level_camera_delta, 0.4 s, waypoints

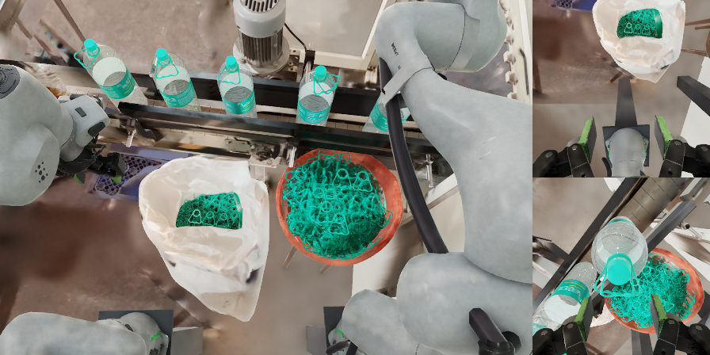R 323 718 503, 4 100 6, 58 3 -82, 68. L -339 739 279, -1 100 2, 100 0 1, 69. Camera 1084, 1 94 35, 100 -1 0

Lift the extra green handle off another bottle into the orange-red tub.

R501499501500499499499 L462481490498504500499
